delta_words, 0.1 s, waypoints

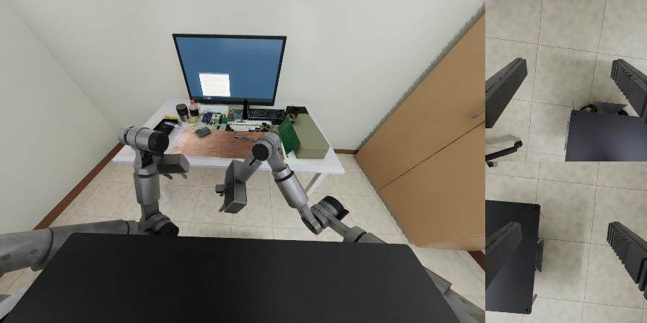R -79 518 237, -42 91 -3, -6 0 100, 58. L -290 518 354, -2 97 25, 100 0 7, 59. Base. Head 0 50. Camera 661, 1 75 66, 100 -1 0

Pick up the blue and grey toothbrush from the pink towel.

R up 6 away 1 cw 1 open 1 L up 6 away 2 tipaway 0 close 1 B500500500 E500498
